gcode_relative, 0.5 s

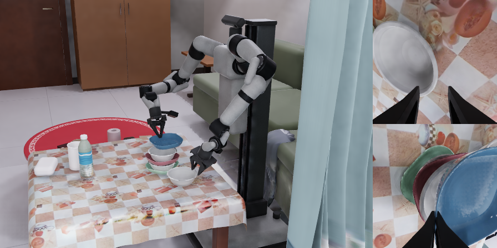R 365 3 149, -5 42 -91, -9 90 42, 1. L 292 293 87, 21 -36 -91, -45 79 -42, 32. Camera 881 1759 873, -33 -88 -34, -94 35 0

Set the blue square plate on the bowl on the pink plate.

T1 G91 G1 X10.8 Y-1.6 Z-3.3 A0.0 B0.0 C0.0 S0.0
T2 G91 G1 X0.0 Y0.0 Z0.0 A0.0 B0.0 C0.0 S32.9
